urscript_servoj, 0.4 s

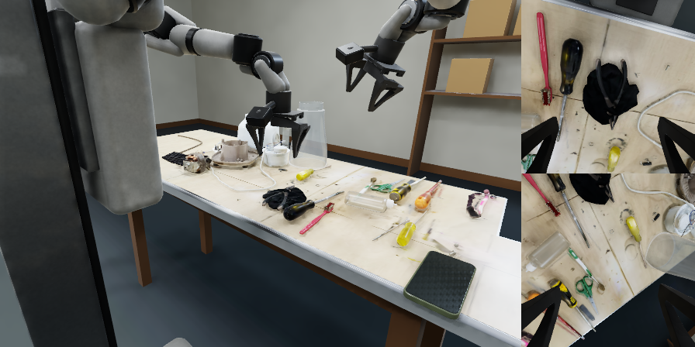R joints -49 57 -37 -84 -11 -59 -71, 475 -209 272, 6 42 -91, 37 84 41, 89. L joints -58 21 -79 -112 -34 9 -82, 314 -94 152, 0 0 -100, -27 96 0, 89. Camera -205 -538 337, 68 65 -34, 69 -72 0
servoj([-0.8606, 0.9876, -0.6388, -1.4640, -0.1966, -1.0361, -1.2311]) # right
rq_move(3) # right
servoj([-1.0061, 0.3646, -1.3865, -1.9466, -0.5984, 0.1552, -1.4254]) # left
rq_move(3) # left

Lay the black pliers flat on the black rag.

halt
